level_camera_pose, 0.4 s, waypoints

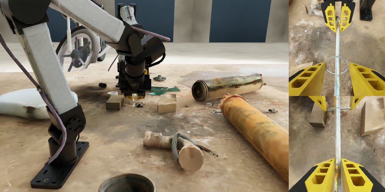R -32 229 772, -4 77 64, 100 3 3, 10. L -33 205 882, 2 70 -71, -100 -1 -4, 46. Camera 330, 0 28 96, 100 0 0
R492557443496577564600503503010 L492551471502570429400499496046

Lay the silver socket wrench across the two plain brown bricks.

R492557443496577564600503503000 L491552470502571429400500497035
